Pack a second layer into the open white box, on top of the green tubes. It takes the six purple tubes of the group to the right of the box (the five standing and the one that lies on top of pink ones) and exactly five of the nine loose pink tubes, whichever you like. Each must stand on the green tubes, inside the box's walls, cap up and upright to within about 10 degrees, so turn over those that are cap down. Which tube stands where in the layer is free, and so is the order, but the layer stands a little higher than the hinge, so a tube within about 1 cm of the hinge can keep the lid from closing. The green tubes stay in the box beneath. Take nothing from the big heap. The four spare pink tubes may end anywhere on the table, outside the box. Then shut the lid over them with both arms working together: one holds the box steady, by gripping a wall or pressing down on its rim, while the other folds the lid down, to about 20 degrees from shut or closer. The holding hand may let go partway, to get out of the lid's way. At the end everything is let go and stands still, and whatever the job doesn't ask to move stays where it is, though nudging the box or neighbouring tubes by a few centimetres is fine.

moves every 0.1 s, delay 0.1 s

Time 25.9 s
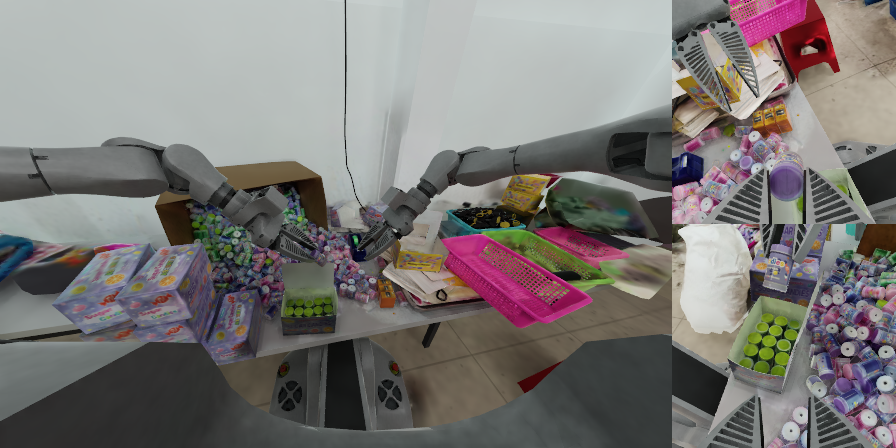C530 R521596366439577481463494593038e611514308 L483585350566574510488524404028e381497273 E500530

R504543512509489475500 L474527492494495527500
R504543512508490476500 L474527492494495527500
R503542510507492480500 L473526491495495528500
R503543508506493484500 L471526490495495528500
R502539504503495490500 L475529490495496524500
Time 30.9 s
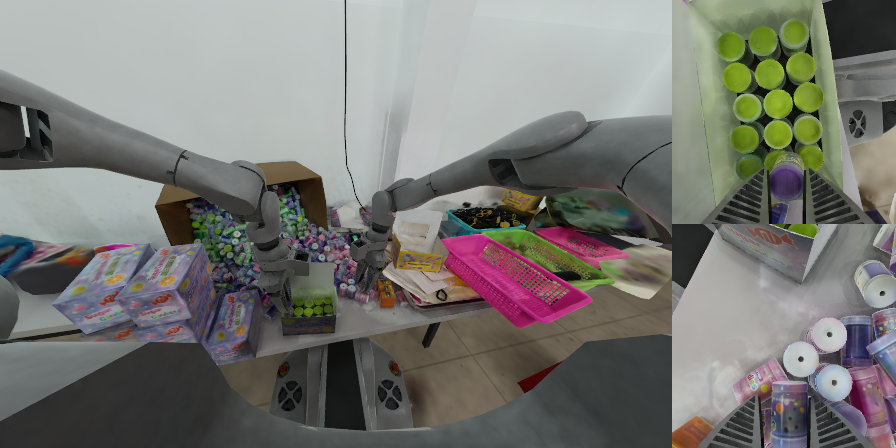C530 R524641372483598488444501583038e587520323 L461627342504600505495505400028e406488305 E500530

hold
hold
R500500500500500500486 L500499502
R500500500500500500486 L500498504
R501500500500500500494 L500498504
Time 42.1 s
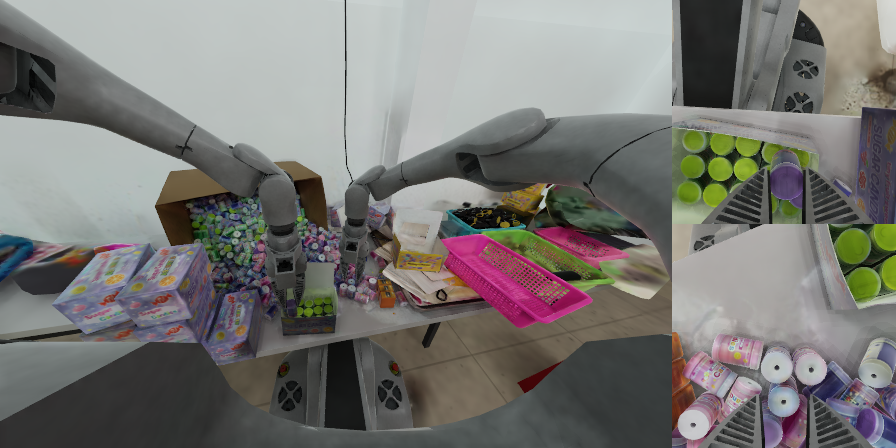C530 R514634377499600499402499520037e573519327 L467617337497600497403496475027e417475305 E500530

R501507500 L499507501
R502508501 L499508501
R502506501 L499506501
R502506500 L499506501
R502507500 L499507501
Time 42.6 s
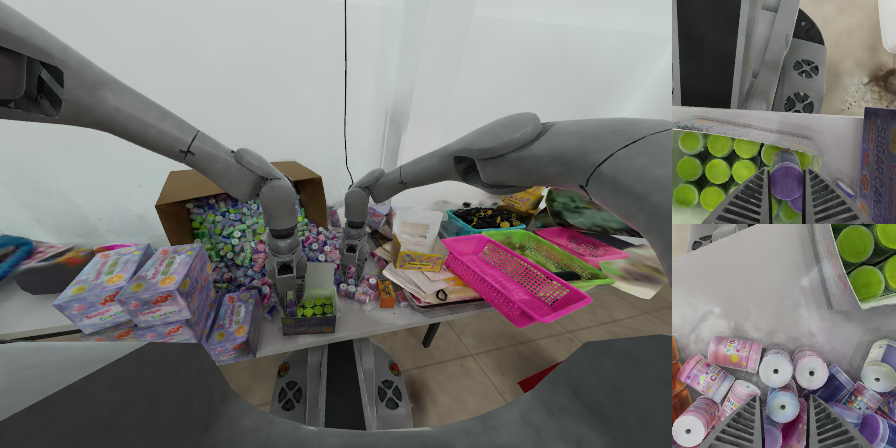C530 R514637377499600499402499521037e573521327 L467620337497600497403496475027e417476306 E500530

R502508501 L498508501
R502506501 L498506501
R502506500 L499506501
R502507500 L499507501
R502508500 L499508501
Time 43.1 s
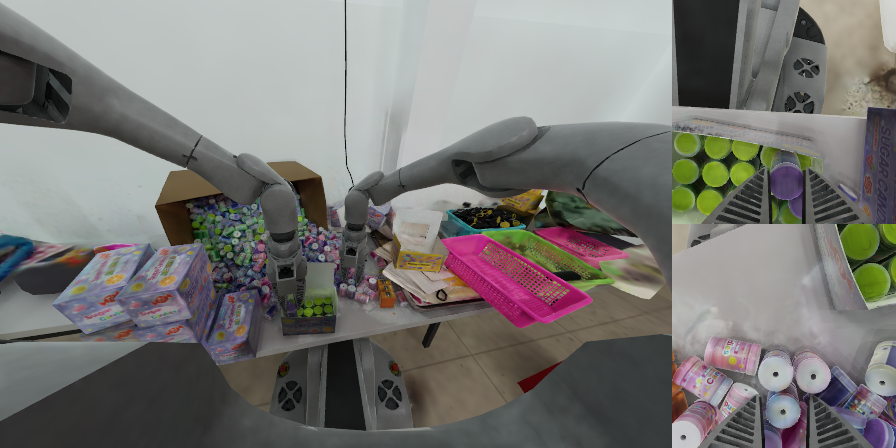C530 R514639377499600499402499521037e573522327 L467622337497600497403496475027e418477307 E500530

R502506501 L499505501
R502505501 L498505501
R502504501 L498507501
R502504500 L498508501
R502504500 L497507501
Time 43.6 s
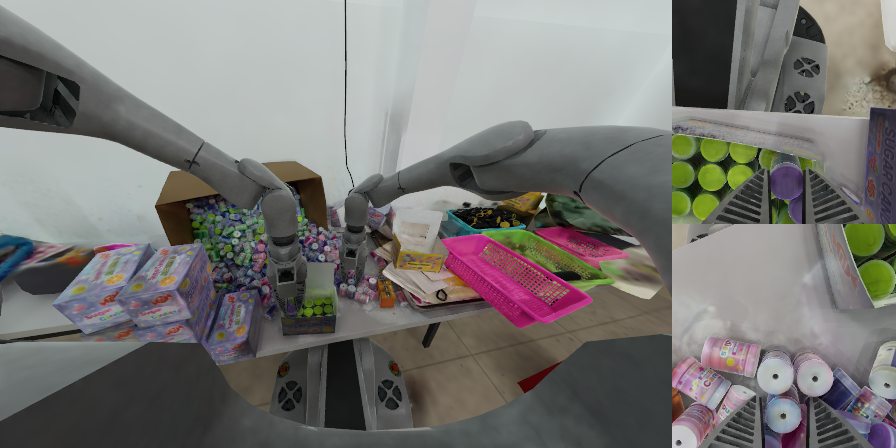C530 R514641377499600499402499521037e572523327 L467625337497600497403496474027e418478308 E500530

R502503500 L495506501
R502502501 L496504501
R500500500 L500500500
hold
hold
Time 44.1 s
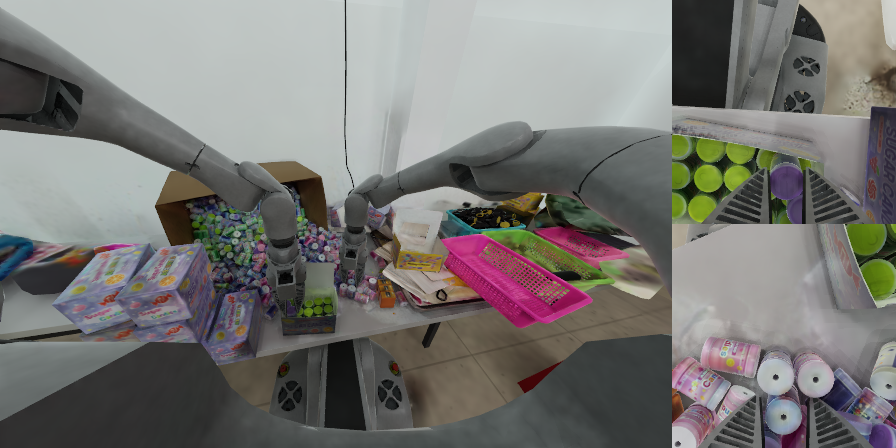C530 R514641377499600499402499520037e572523327 L466626337497600497403497475027e418479309 E500530

hold
hold
hold
hold
R500500501500500501488 L498500500
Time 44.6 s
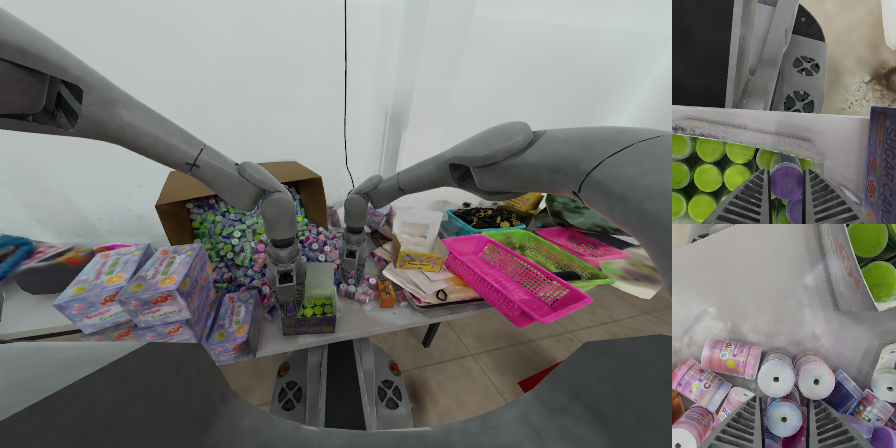C530 R514641377499600499402500520037e572523327 L466626337497600497403496474027e418479309 E500530

R500500501500500501488 L495500500
R499500500500500500494 L496500500
L497500501
R499490500 L498500501500501500505
R500481500 L499500501500500500505
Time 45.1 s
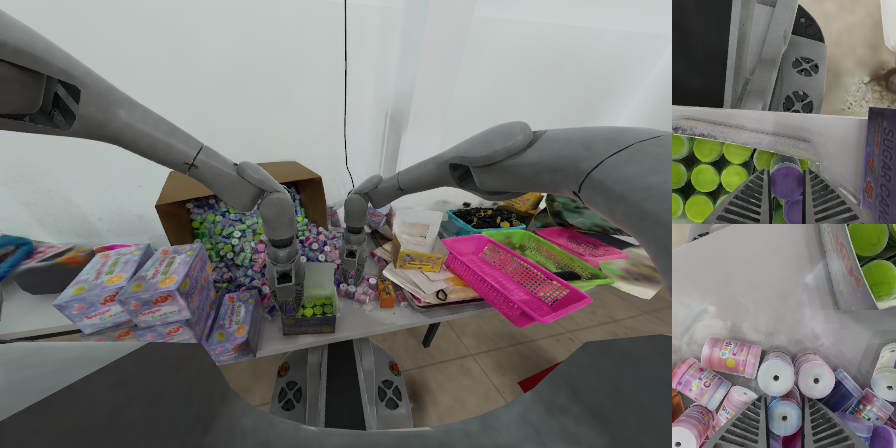C530 R514641377500600499402500520028e573523327 L466626337497600497403496474027e417479308 E500530

R499466500499501502507 L499497501500500500505
R499456499498502503500 L499495501
R500451498496505507500 L499487501
R499450495493507511500 L500482500
R501453493490511516500 L503478502501500497500
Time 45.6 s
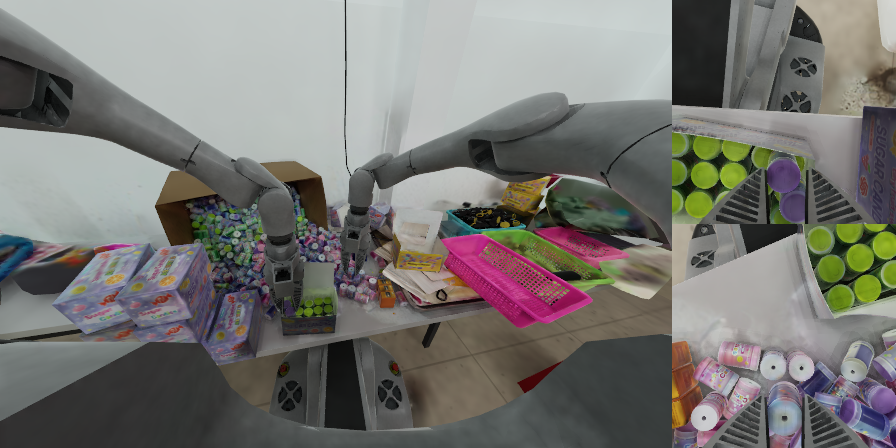C530 R513623375493600494403494524029e578515326 L465623337497600497403496474031e416478307 E500530

R500457492487514519500 L505478503501501495500
R502459491486515521500 L510474505501501489500
R502461489485515522500 L514470507502501484500
R502462489485515522500 L520466513504502478506
R502463489485515522500e531506483 L524464515504503473506
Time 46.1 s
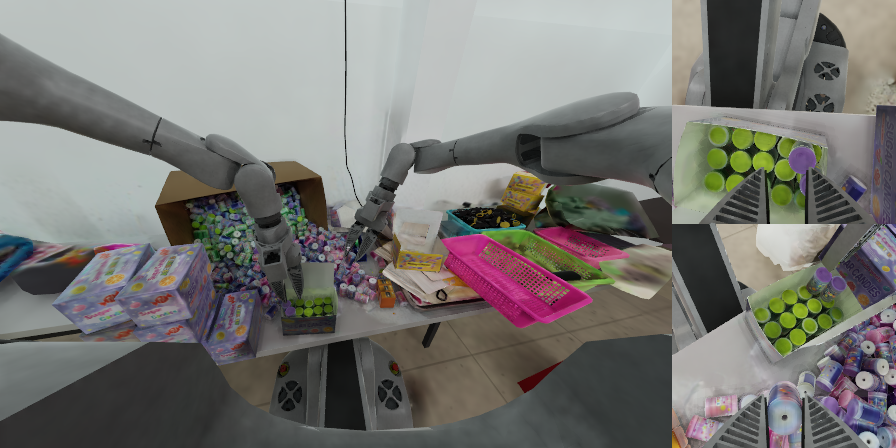C530 R511600370456587477418472550028e593516320 L470611339514599499404513477032e406476297 E500530

R502462489485516522500e532505481 L524463515504502471508e454529467
R502459492486515521500 L523462514504502471506e461532472
R501459490486515521500 L523462512503502470505
R501462488485515522500 L521462511503502471500
R501461489484516522500 L518462510503502471500
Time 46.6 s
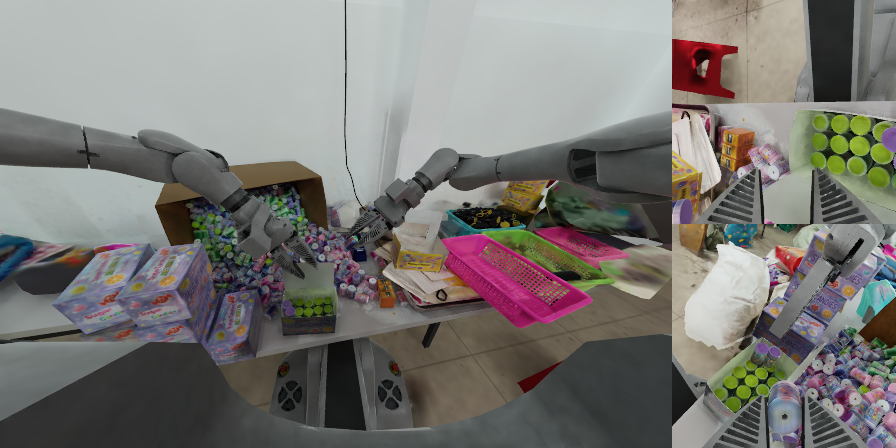C530 R510579364422556474447462576028e609521310 L483591346560580504421560485041e389488285 E500530

R502462489484516522500 L517461508503503471500
R502462489484516522500 L515462507502503472500
R502462489484516522500 L515462507501503472500
R502465491485514520500 L513463506501503472500
R502467492487513518500 L512464505501503472500
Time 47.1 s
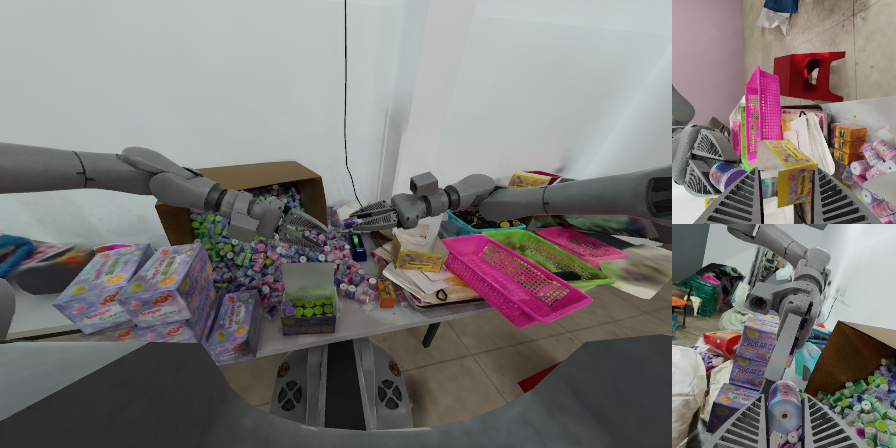C530 R510559358402517487483472595028e623526294 L492568352592539505461592495042e386498285 E500530

R502477494490509513500 L510468504501503475500
R502485496493506509500 L509473504500503478500
R501493500496504505500 L507482503500502485500
R501499501498502502500 L504490502500501490500
R501501502 L502495501500501495500
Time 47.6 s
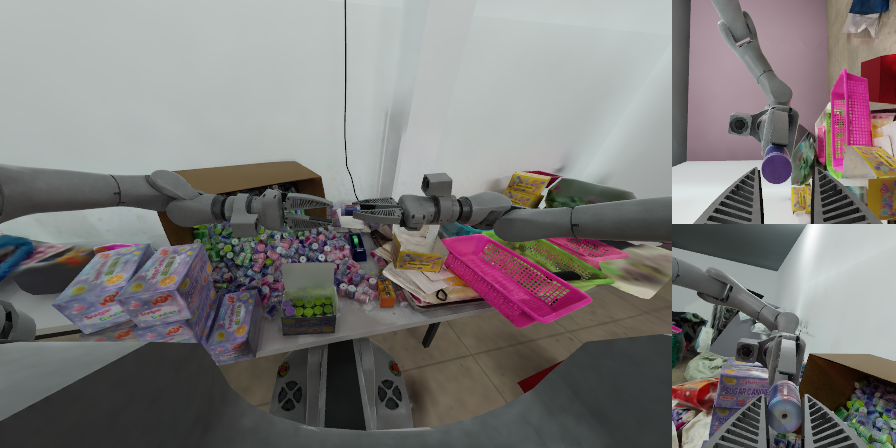C530 R510550355400499497498482598028e628529283 L497552355600503502497600500042e388505293 E500530

R501501501
R501500502
R501500502
hold
hold
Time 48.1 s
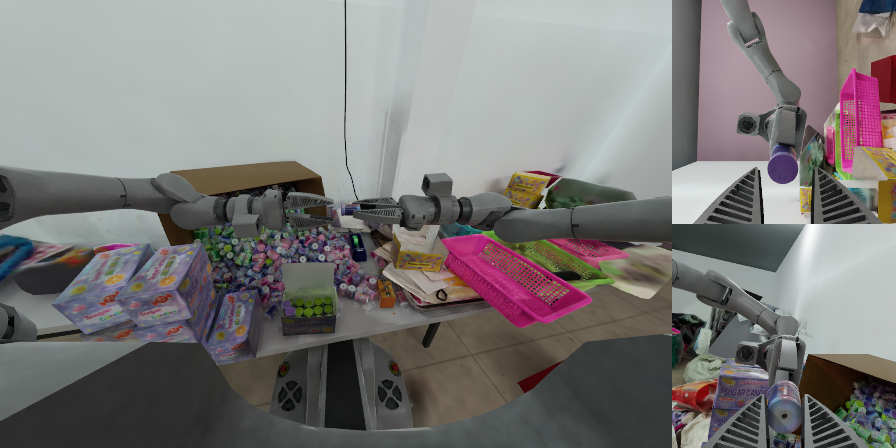C530 R510550356400499498498483598028e628529283 L497551355600500502500600500042e389506294 E500530

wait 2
L506499499
L512498499500500501500
L517498500
L519497500
L515499500
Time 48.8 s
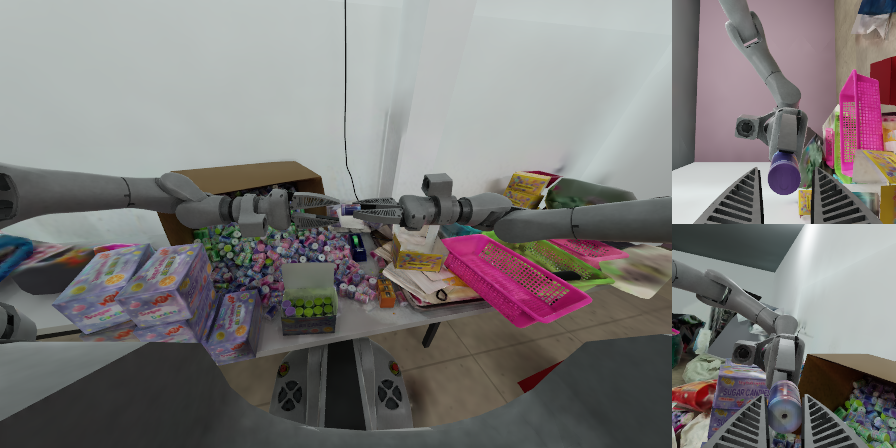C530 R510550356400499498498483599028e628529283 L502551355600501501499600499042e389506295 E500530

L510499500
L505499501500500501483
Re500495502 L502499501500500501483
Re500495502 L501499501500500500492
R500497500 L500498502
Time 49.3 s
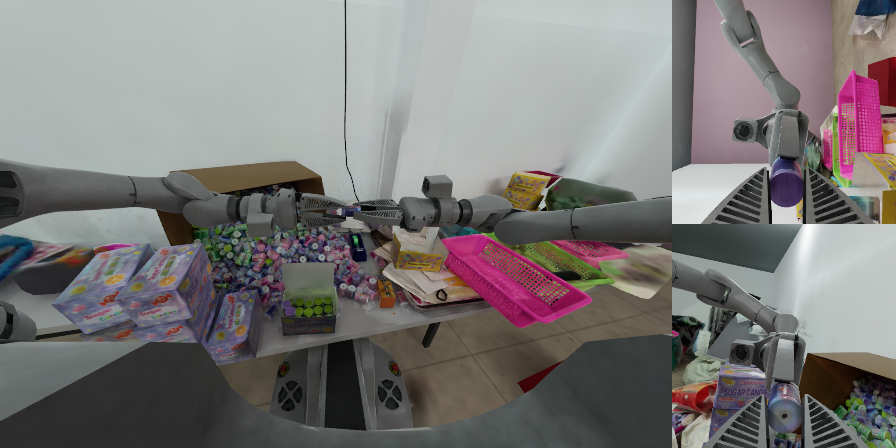C530 R510551356400498498499484599028e628528283 L505551354600502501498600499028e390505296 E500530

R500497500 L500498502
hold
hold
hold
R500501499500500500514
R499501499500500500510
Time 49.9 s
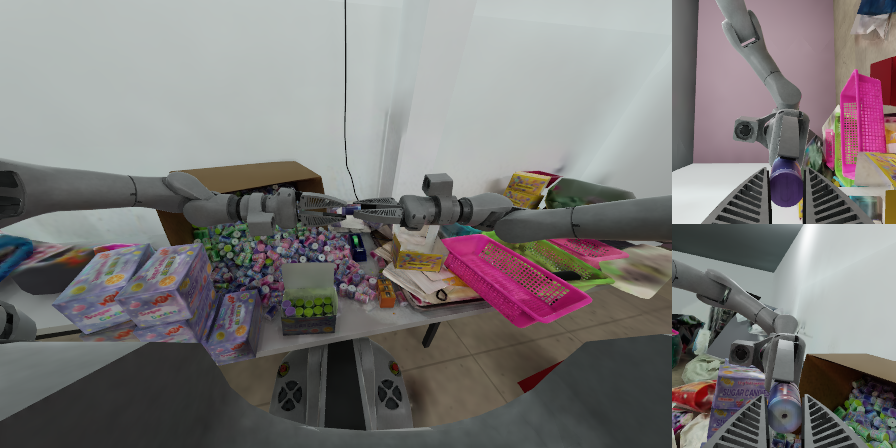C530 R511550356400498499499483599031e628528283 L505550355600501501499600500027e390505296 E500530

R499500499500500500506
hold
hold
hold
R506505501499501498500 L494502499501500501500
R512508502499501495500 L489503499501501502500
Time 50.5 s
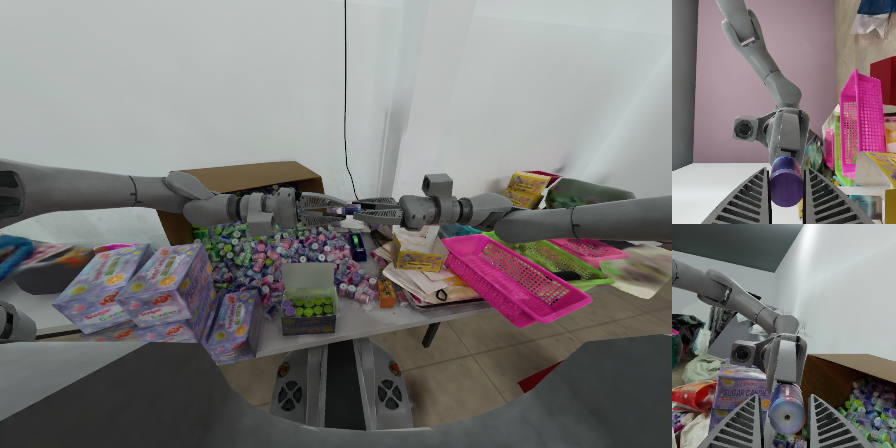C530 R511550356400499499499483599038e628527283 L505551355600502501498600500027e390505296 E500530

R513519505497503488500 L484508497504503507500
R511528507495505483500 L484514495506506511500
R506534510494507478500 L485522493509509516500
R502538512494508474500 L488527491511511520500
R500540512493508472500 L489529490512512522500
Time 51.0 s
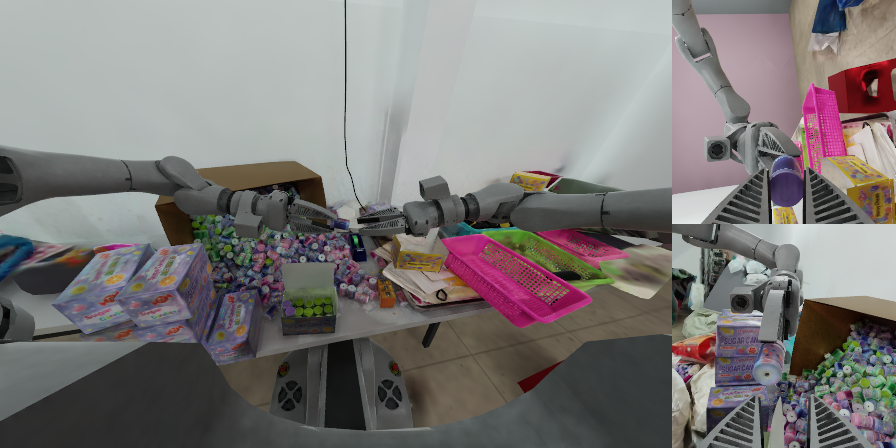C530 R515565358404527505502491600038e629523279 L498560352597522492479597510027e392501296 E500530

R499541511493507472500 L488530490513512523500
R499543509493507472500 L487530491513513523500
R499545507492507471500 L486529491513513523500
R499545506492507471500e472455548 L485529492512513523500
R499545506492506471500 L484529493512513523500e521468504
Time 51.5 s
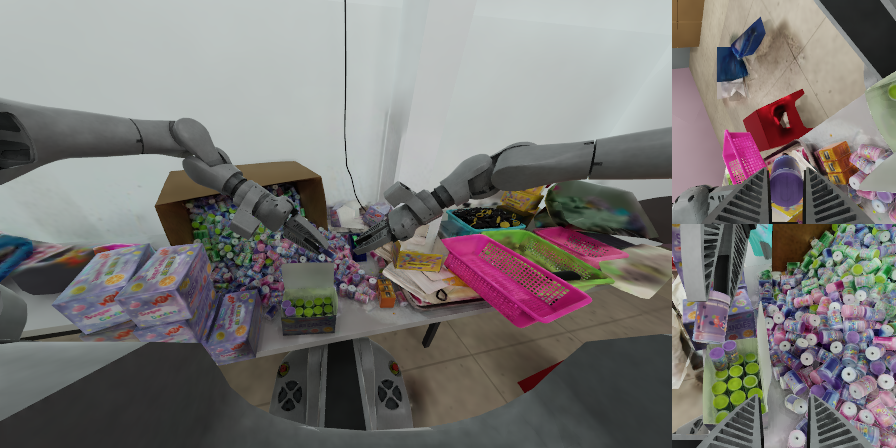C530 R515588364429570511514499599038e624510289 L490577347577561482447577537027e397491299 E500530

R499546506492506470500 L482529494513513524500e524466504
R499548506492506470500 L483523499515514524500
R500552503491506470500 L483523499514514523500
R500551503491506470500e414508553 L482525496512514523500
R499550502493505475500e420524542 L481524497512513523500e535470503
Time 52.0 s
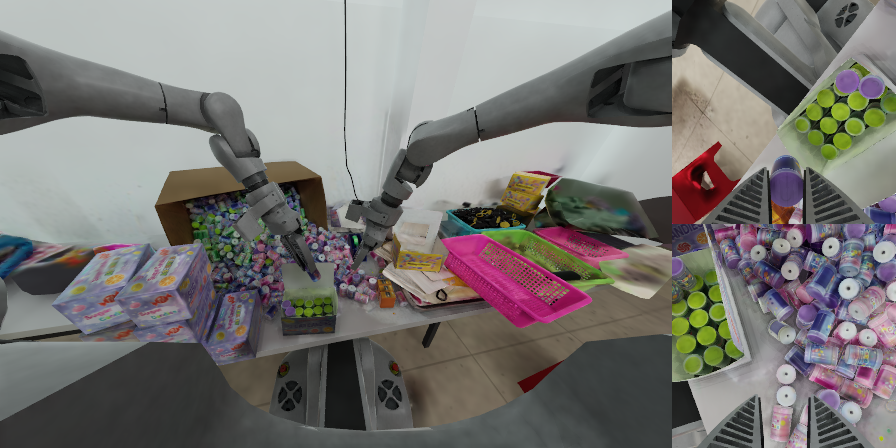C530 R515609369473596507528501596038e596496315 L480592345540591485433540563027e408478301 E500530

R499552498493505479500 L481523499513513523500e541469503
R498546496495503487500 L485522502512512520500
R495540494496501493500 L488525501510511517500
R500529494497501497500 L492528499506507511500
R500520495 L496528498503504507500
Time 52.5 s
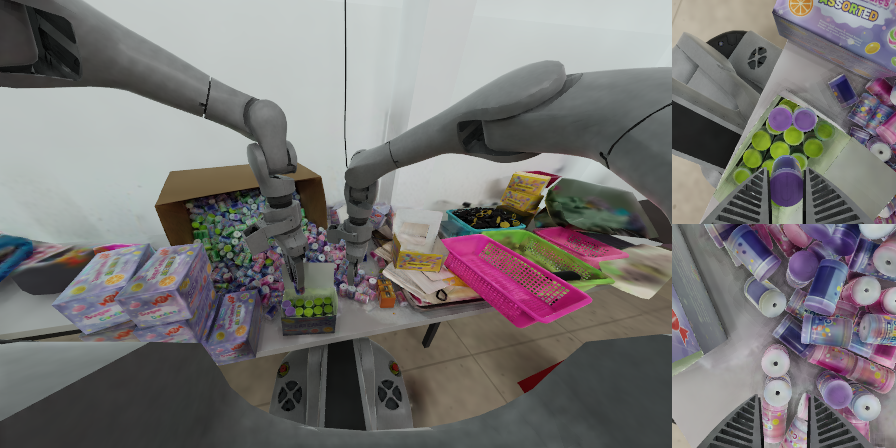C530 R514630370499600501533499594038e569507327 L471606345504600499439504579027e424469304 E500530

R500510498 L499523498501502503500e513505509
R499504499 L501517497
L502508499
L501503499
hold
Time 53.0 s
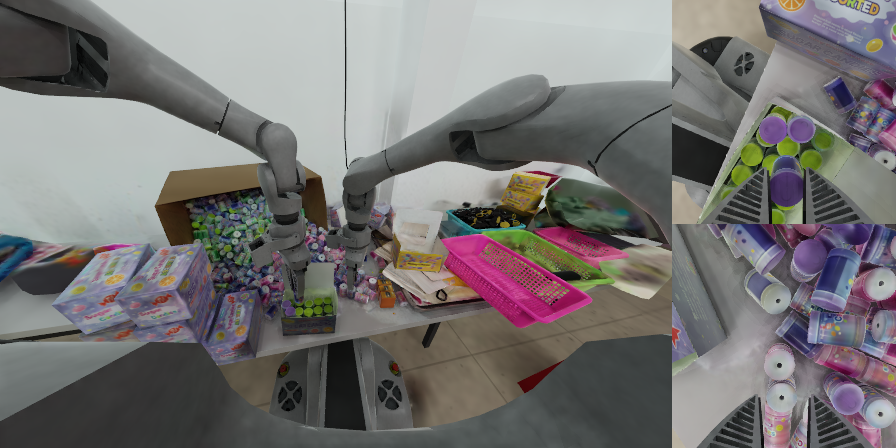C530 R515633370500600500533500594038e567510327 L470613344500600500441500581027e428470308 E500530

hold
R499504499 L499503500
R498506499 L497505499
R498505499 L497504498499500500500
R499505499 L498504499
R499505499 L499506500
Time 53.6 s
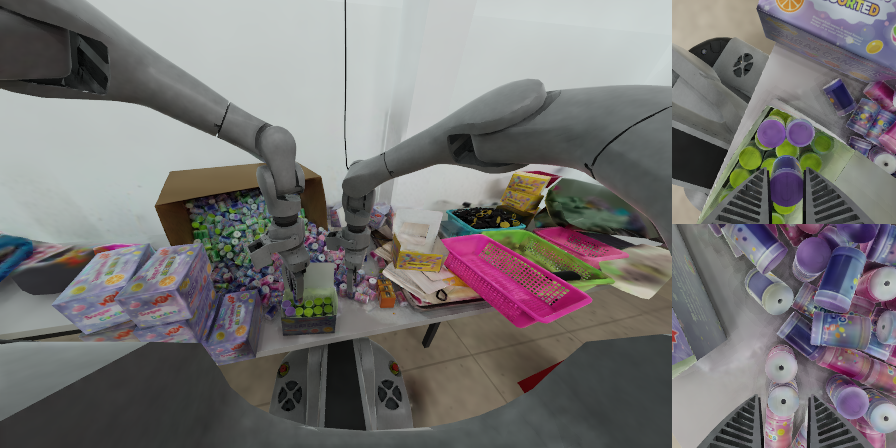C530 R514635369500600500533500594038e567511327 L470615344500600500442500581027e428471308 E500530

R499506498 L499507499
R499505499 L500504500
R499505498 L500504500
R499506499 L500506500
R500507499 L500507500
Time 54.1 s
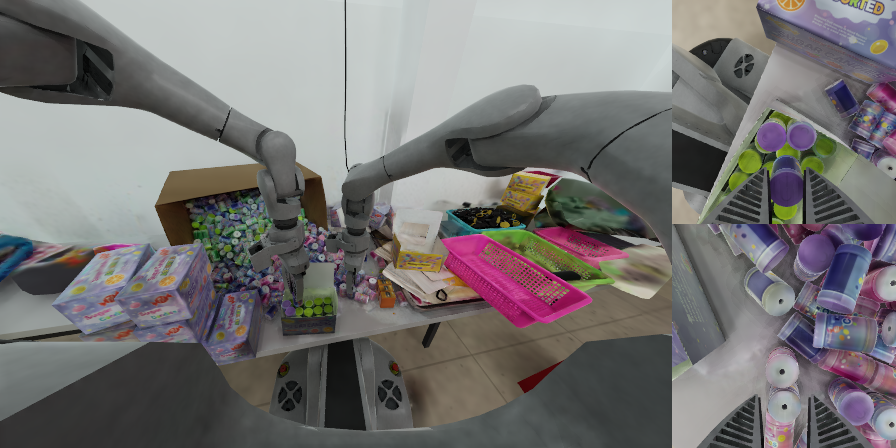C530 R514637369500600500533500594038e567513327 L469617344500600500441500581027e428472309 E500530

R500505499 L500505500
R500504499 L500505500
R500505500 L500506500
R500507500 L499507500
R500505500 L499505501
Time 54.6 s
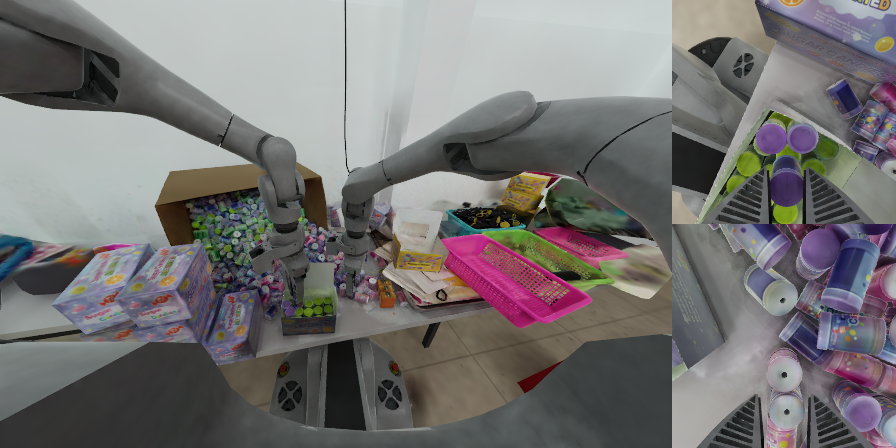C530 R514640369499600500533500594038e567514327 L469619344500600500441500581027e428474310 E500530

R500503500 L500505500
R501503501 L501506500
R501504501 L500507500
R500503501 L500507500
L500507501
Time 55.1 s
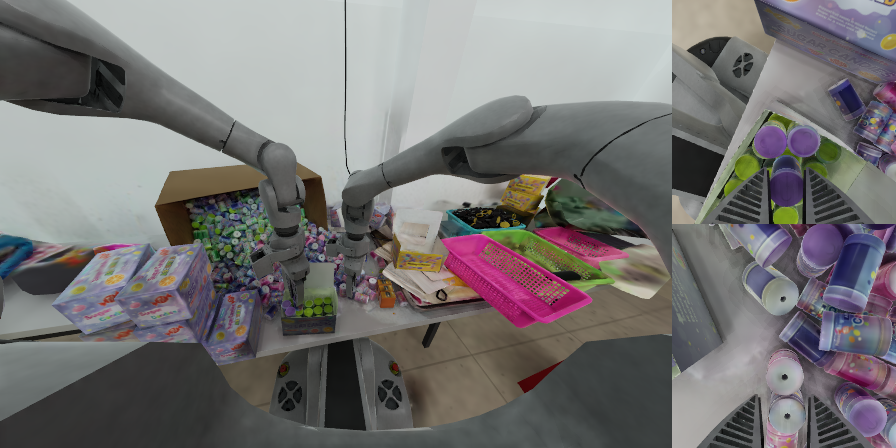C530 R514641369499600500533500594038e566516327 L469622343500600500441500581027e428475311 E500530

L500507501
L499507501
L499507501
L500507501
L499507500
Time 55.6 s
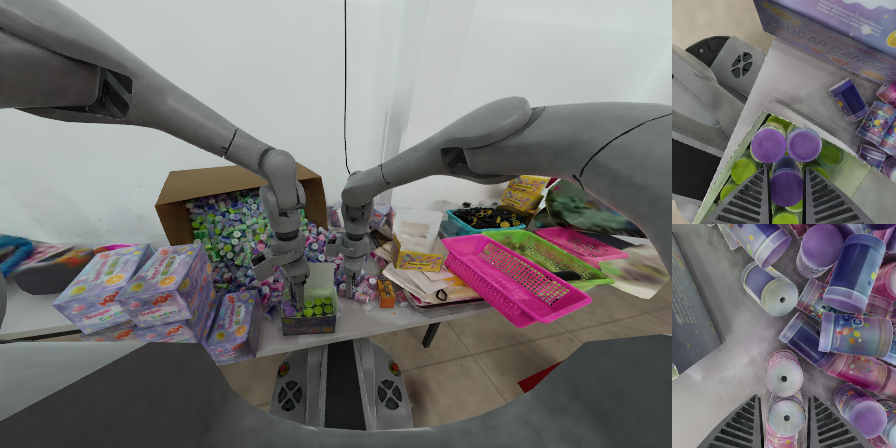C530 R514641369500600500533500594038e566516327 L469625344500600500441500581027e429477312 E500530

L498507499
L499505499
L499504500
L499504500
L499504500
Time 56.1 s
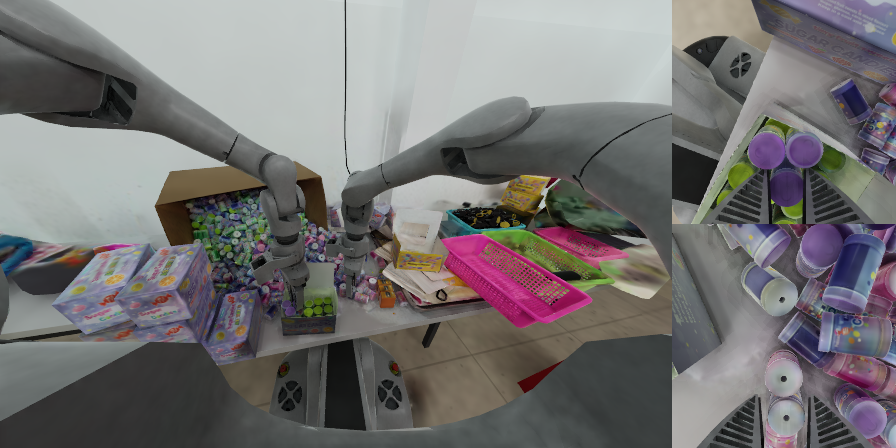C530 R514641369500600500533500594038e566516327 L469627344500600500442500581027e429478313 E500530

L500500500
hold
hold
L500498500
L500497500
L500498499
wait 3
R500500500500500500486 L500499500500500500505
R500500500500500500487 L500499500500500500505
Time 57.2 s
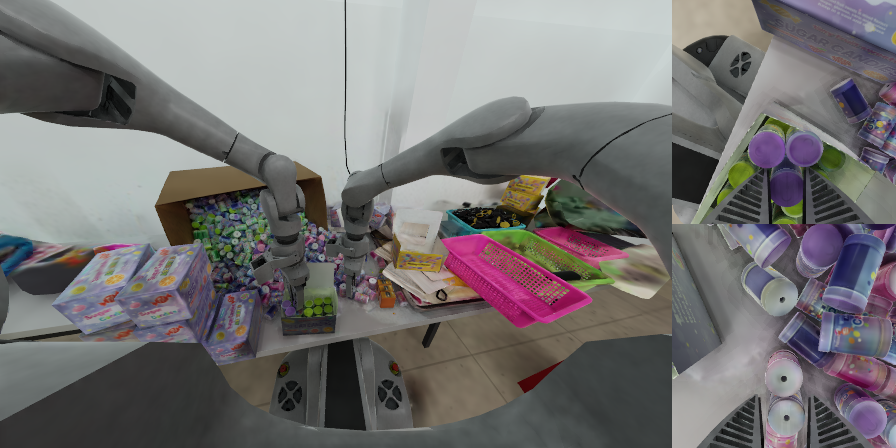C530 R514641369500600500533500594035e566516327 L469627344500600500442500581028e429478313 E500530

R500500500500500500494
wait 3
R500500500500500500507 L500498500
L500495500
R500491500 L500488500
R500482500 L500482500
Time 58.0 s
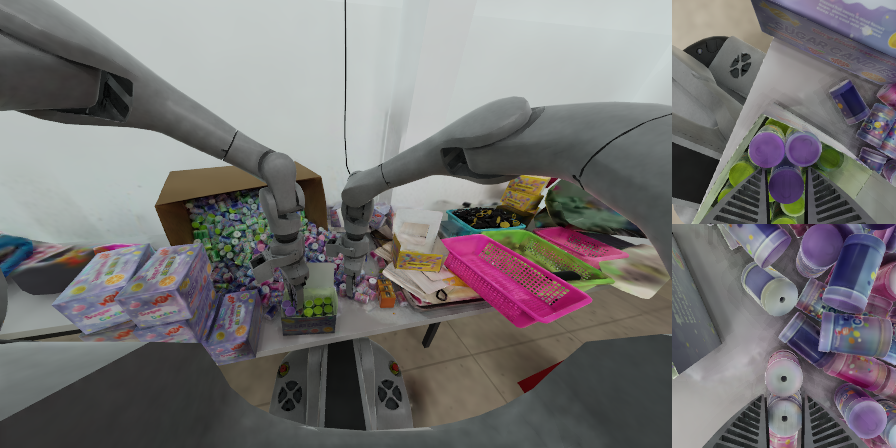C530 R514641369500600500533500594028e567515327 L469625343499600500442500581031e428477312 E500530

R500467500 L502480500499499498500
R499457499500501502500 L504479501498498497500
R499450498500501508500 L508476502496496492500
R499447497500500513500 L512472502494494487500
R497446496500500521500 L514470503492490482505
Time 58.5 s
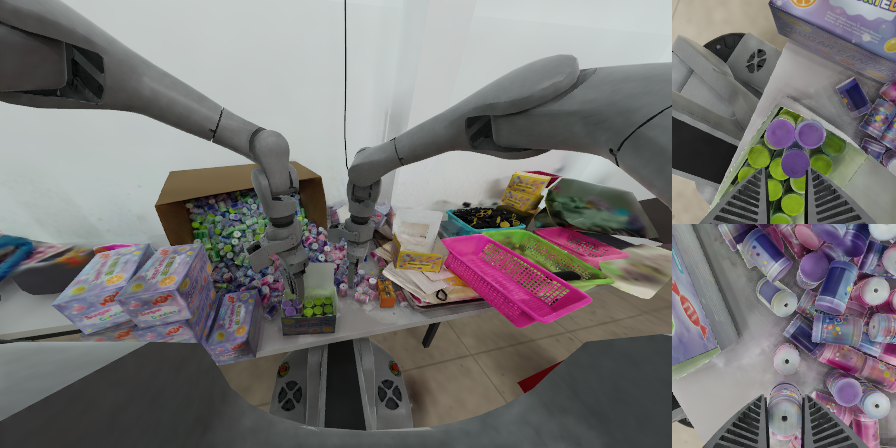C530 R514624368493600499533503594028e575505325 L471615343508600495439509579031e424474308 E500530

R497447497501501526500 L517469504490488479505
R498448496501502529500e580506461 L518468505489487478508
R499449495501501530500e573519456 L518468505488487477506
R499450493500501530500 L517468505488487477506
R499451492500501530500 L516468505488487477500
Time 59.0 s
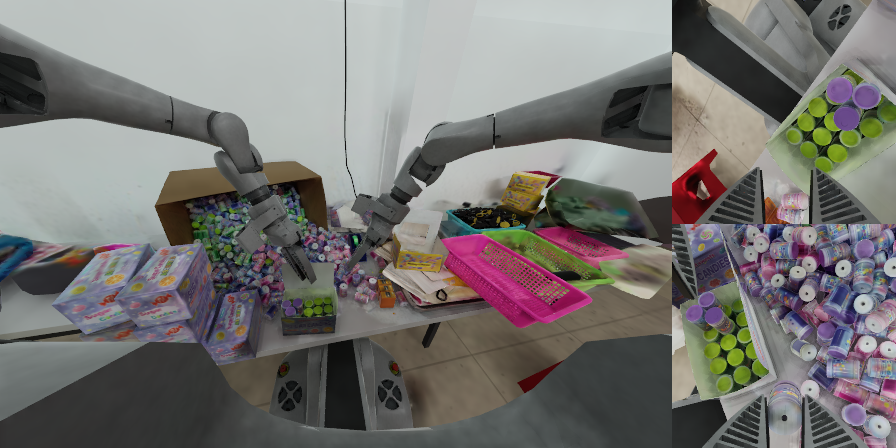C530 R512600364450587499527517595028e608504309 L481598344546587483435546561039e409478302 E500530

R499450494500502530500 L515467507488488477500
R499450494500502530500 L515466508488488478500e488515499
R500453493500501530500 L514466508488488478500e489515499
R501454492500501530500 L514463510488487477500
R502454493500501530500 L512463511488487477500
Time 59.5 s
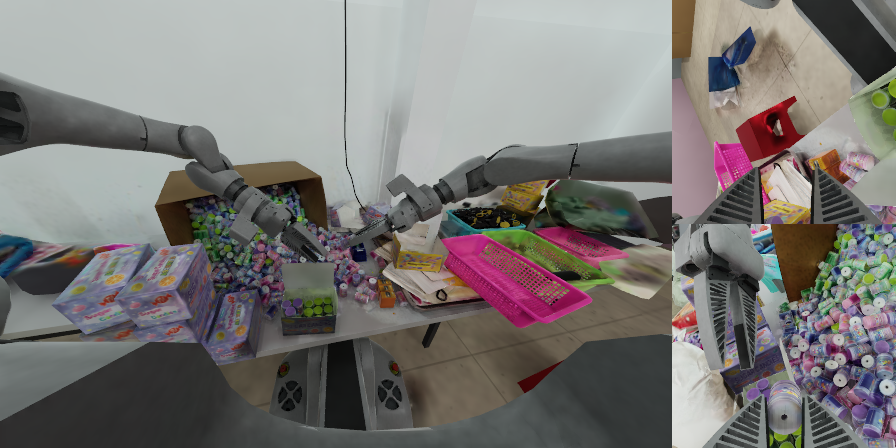C530 R510575360414550498515529594028e625517290 L490579347580557481451580535041e401486300 E500530

R501453493499501530500 L511464511488488477500
R501459494499501526500 L510464511488488477500
R501464495500501523500 L509464512488487478500
R501474497500501517500 L506469512489489480500e484527492
R501483498500501512500 L505473510490490482500e485527492
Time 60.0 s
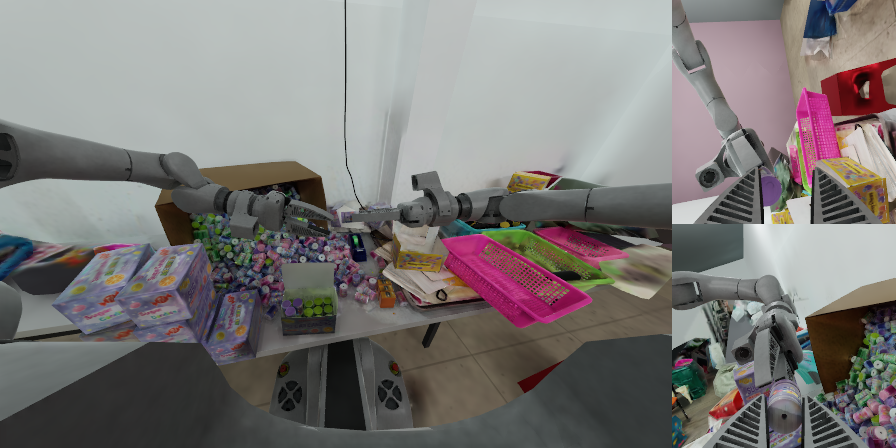C530 R510554356400507498501534594028e629526281 L496557352598517493484598510041e395495298 E500530

R501490500500500506500 L502487505491493488500
R501496501 L501493503495495492500
R500497502 L501496503498498496500
R500496502
R500496502 Le498504499
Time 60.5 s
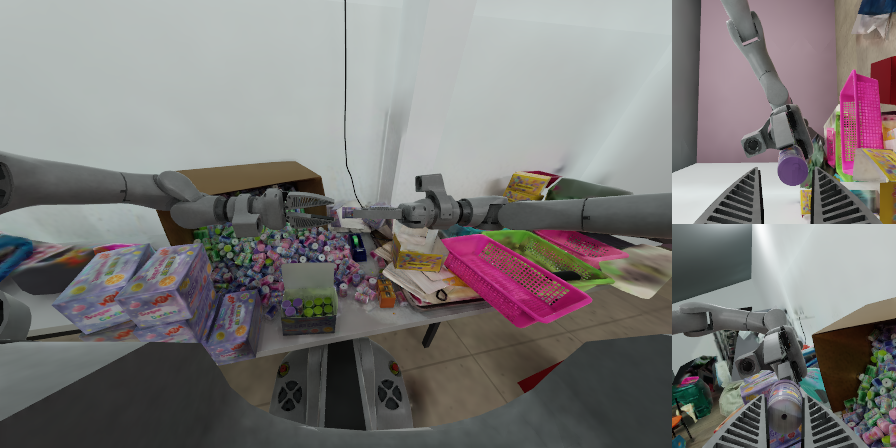C530 R510552355400500498498534594028e629528281 L497550355600500501500600500041e391502296 E500530

R500496502 Le498504498
R500498501 L499505500
L499502500
hold
hold
